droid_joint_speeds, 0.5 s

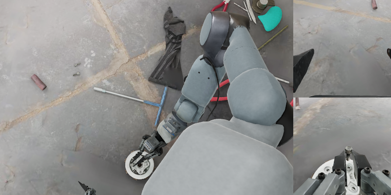R joints -23 52 -99 79 32 37 14, 194 4 89, 18 89 -42, 98 -19 3, 11. L joints 113 -75 -30 -122 -10 15 1, 304 211 234, 81 -12 -58, -14 -99 1, 101. Camera 109 41 1453, 14 -19 -97, -81 -59 0

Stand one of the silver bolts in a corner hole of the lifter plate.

[-0.07, 0.01, 0.08, -0.05, -0.04, 0.00, -0.01, 1.00, 0.00, 0.00, 0.00, 0.00, 0.00, 0.00, 0.00, 0.00]
